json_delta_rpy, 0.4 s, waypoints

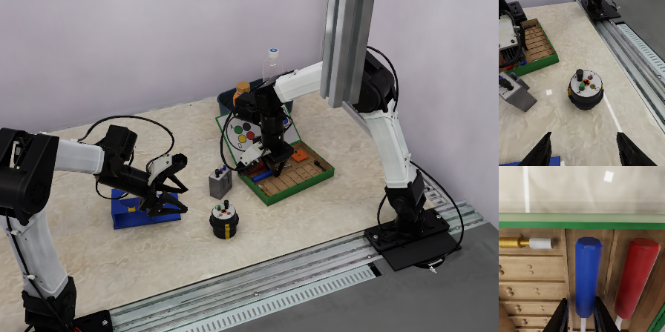R 300 -185 26, -1 -5 -100, 98 21 -2, 25. L 197 90 109, -23 -81 -54, -96 27 0, 60. Camera -643 245 909, 72 -27 -64, -36 -93 -1

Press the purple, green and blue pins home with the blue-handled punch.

{"right": {"position": {"x": 2.5, "y": 1.0, "z": -1.0}, "rotation": {"roll": 0.9, "pitch": -1.1, "yaw": -0.5}, "grip": 0.00}, "left": {"position": {"x": 0.5, "y": -0.1, "z": -0.5}, "rotation": {"roll": -0.3, "pitch": 0.2, "yaw": 0.5}}}
